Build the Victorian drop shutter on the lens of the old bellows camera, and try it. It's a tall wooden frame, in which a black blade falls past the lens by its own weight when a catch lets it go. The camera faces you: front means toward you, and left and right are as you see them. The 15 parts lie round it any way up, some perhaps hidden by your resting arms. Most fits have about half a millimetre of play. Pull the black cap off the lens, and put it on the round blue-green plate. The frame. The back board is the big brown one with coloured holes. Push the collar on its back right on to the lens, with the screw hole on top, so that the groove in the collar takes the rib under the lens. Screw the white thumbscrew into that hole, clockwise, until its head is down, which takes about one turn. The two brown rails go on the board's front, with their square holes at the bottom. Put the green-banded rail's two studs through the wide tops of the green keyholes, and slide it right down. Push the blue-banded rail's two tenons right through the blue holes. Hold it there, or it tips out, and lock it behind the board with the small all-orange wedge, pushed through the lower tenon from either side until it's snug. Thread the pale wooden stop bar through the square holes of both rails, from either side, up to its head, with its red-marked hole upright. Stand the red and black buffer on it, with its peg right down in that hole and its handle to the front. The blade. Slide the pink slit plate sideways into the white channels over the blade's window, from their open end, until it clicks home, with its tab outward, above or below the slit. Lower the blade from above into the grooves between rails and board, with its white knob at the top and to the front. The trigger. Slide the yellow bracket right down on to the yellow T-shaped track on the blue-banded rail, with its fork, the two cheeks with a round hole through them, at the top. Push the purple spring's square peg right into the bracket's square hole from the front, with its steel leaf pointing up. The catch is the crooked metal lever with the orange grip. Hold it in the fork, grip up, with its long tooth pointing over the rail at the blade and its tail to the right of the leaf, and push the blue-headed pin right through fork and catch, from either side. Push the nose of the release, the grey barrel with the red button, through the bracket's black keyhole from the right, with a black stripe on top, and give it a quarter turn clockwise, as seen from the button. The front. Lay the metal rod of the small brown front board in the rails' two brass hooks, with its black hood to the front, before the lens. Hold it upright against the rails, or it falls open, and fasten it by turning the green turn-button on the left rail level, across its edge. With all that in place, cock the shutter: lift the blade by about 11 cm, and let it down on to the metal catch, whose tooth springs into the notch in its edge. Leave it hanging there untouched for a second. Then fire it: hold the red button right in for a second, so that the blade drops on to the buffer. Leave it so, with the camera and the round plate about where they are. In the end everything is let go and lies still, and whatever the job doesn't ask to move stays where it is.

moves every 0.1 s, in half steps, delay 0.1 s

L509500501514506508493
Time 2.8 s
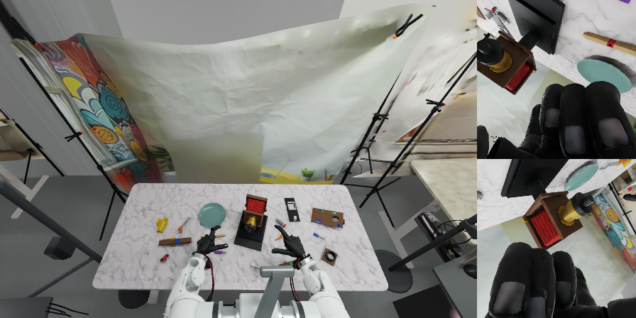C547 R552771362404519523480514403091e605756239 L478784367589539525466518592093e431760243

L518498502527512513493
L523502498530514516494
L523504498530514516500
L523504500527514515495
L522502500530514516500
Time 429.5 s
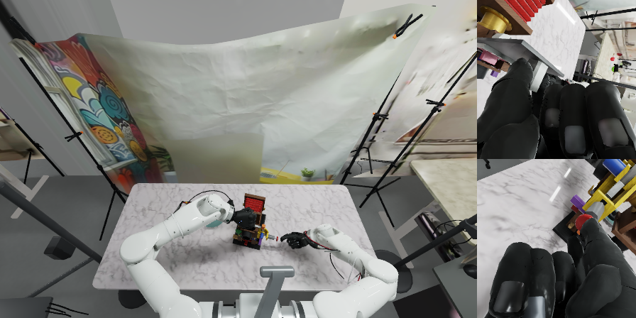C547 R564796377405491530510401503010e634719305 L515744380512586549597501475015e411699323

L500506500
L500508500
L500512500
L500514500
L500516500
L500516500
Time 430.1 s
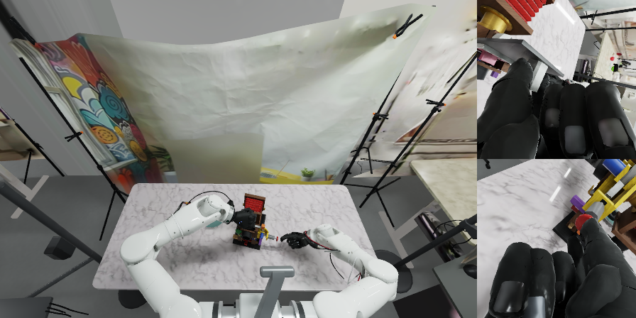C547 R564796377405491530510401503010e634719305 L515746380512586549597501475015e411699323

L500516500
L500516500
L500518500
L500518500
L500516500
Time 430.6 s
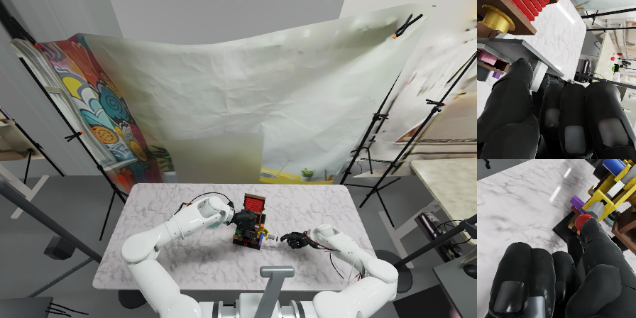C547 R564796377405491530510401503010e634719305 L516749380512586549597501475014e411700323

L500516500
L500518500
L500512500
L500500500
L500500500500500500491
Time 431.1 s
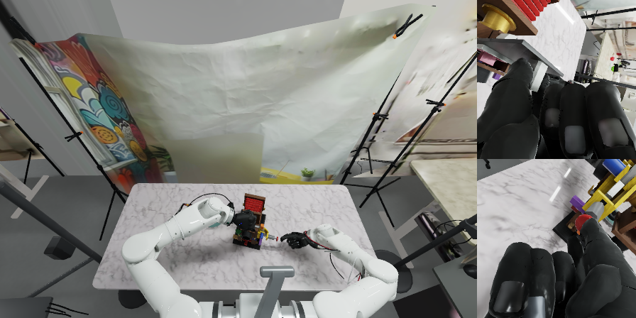C547 R564796377405491530510401503010e634719305 L516750381513586550597500475014e411701323

hold
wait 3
L500502500500500500522
L500502500500500500522
L500502500500500500512
hold
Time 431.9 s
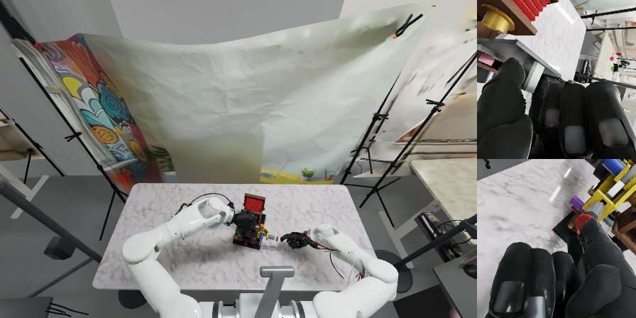C547 R564796377405491530510401503010e634719305 L516749381513586550597500474028e411701323

hold
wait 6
L499492498
L499484496
L499468496
L499458496
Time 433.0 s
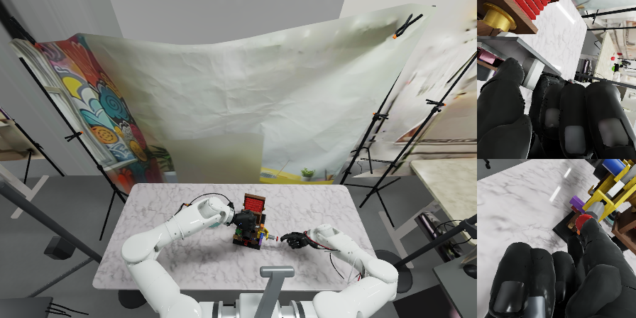C547 R564796377405491530510401503010e634719305 L515748380513586549597500475028e411700323

L500450496
L500448496
L500450496
L500452494
L500470496
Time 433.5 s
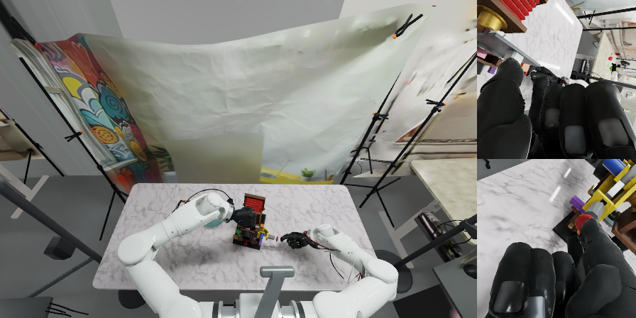C547 R564796377405491530510401503010e634719305 L515737379512586549597500475028e410697322

L500486500
L500496500
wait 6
R494500502502502499500
R486500503504504499500
R482498503
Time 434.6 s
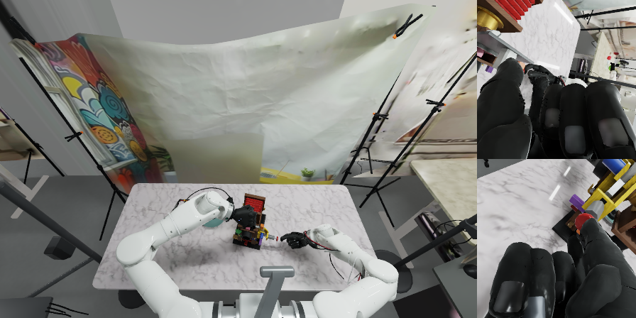C547 R563796377406492532509400502010e634719305 L515735378513586550597500474028e410696321

R482498503502504499500
R482498505
R481498501
R490500502
R487498501
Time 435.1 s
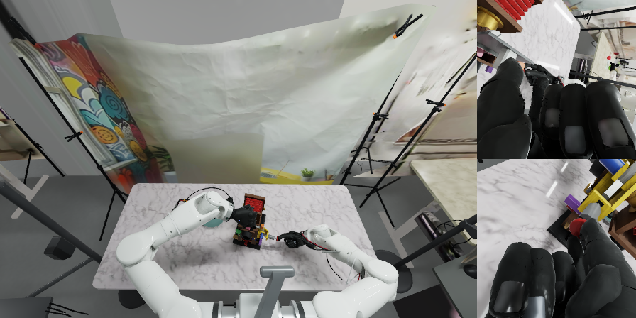C547 R560796378406492534509400501010e634720305 L515735378513586550597500474028e410696321

R484498502
R479496502
R479496502
R484496502
R492498501
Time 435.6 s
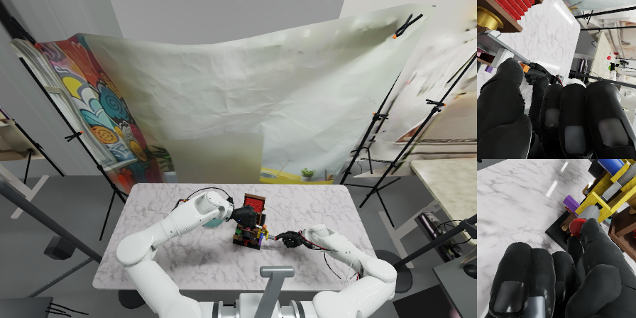C547 R557796379406492534508400501010e633720306 L515735378513586550597500474028e410696321

R494498500
R496498500
R496498500
R496498500
R496498500
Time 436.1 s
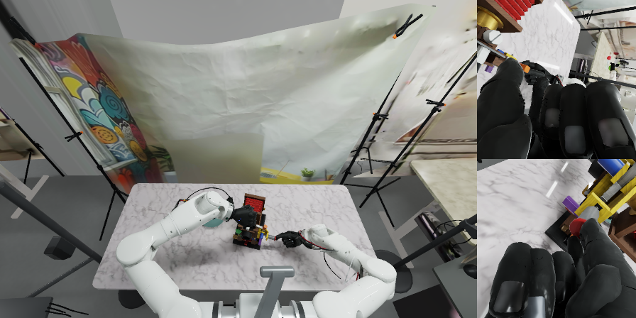C547 R557796379406492534508400501010e633720306 L515735378513586550597500474028e410696321

R496498500
R496498500
R496498500
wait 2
R496498501
R494498502
R494498502
R494498500
R494498500
R496498500
R496498500
R494498500
R494498500
R496498500
R496498500
R496498500
R496498500
R494498500
R494498500
R496498500
R496498500
R496498500
R496498500
R496498500
R496498500
R496498500
R496498500
R496498500
R496498500
R496498500
R496498500
R501498497
R509500496
R523500493
R535504491
R543508490499500498512
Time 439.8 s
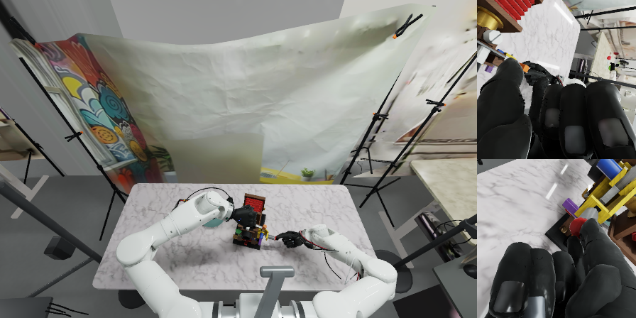C547 R559795378406491533510400501010e634720305 L515735378513586550597500474028e410696321

R541508490499500498512
R538510494499502498505
R529508497
R524508495499502496512
R524508495501500497512
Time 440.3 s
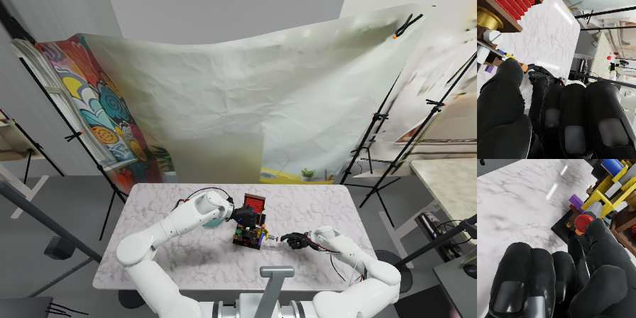C547 R565796376406491533510401501023e635719303 L515735378513586550597500474028e410696321

R524508495501500497506
R526508496
R526508496
R524508495
R518508495
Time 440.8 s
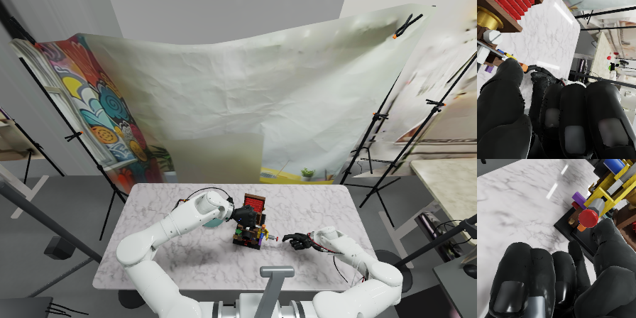C547 R569796375406490532510401500029e636718302 L515735378513586550597500474029e410696321

R514506497
R511506500
R511506500
R510506498
R508506499
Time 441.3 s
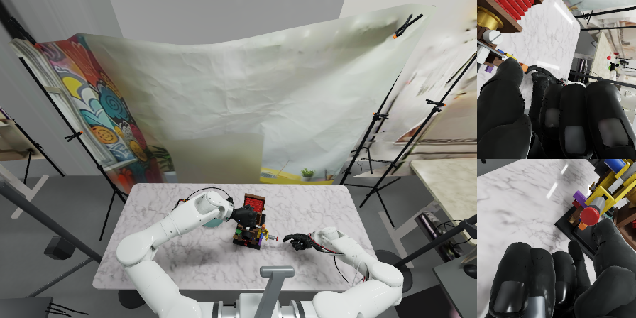C547 R569796375406491533510401500029e636718302 L515735378513586550597500474029e410696321

R508506499
R508506499
R508506499
R508506499
R506504498
R504502499
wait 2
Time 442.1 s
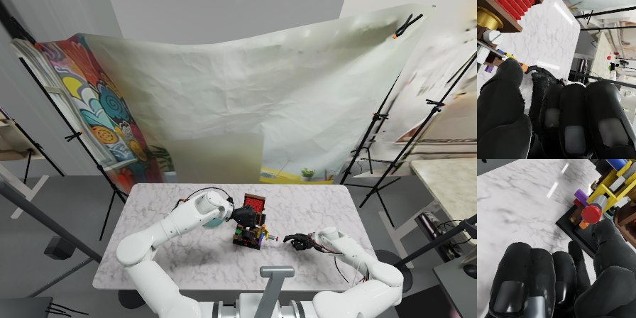C547 R570797375406491533509400500029e636718302 L515735378513586550597500474029e410696321

hold
hold
hold
hold
hold
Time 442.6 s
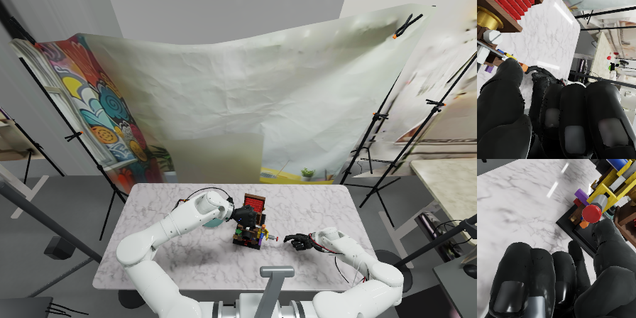C547 R570797375406491533509400500029e636718302 L515735378513586550597500474029e410696321

hold
hold
hold
hold
hold
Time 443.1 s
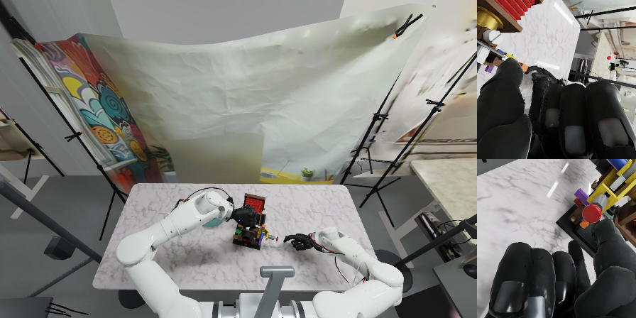C547 R570797375406491533509400500029e636718302 L515735378513586550597500474029e410696321

done
